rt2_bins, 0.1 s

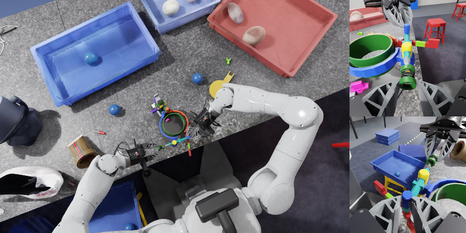R 319 -64 195, -31 79 -53, 92 38 4, 13. L 327 101 178, -4 -86 -51, -99 9 -8, 21. Camera 191 77 1257, 22 -10 -97, -41 -91 0

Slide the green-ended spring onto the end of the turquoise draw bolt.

0 128 128 128 128 128 128 255 129 126 127 130 127 130 255
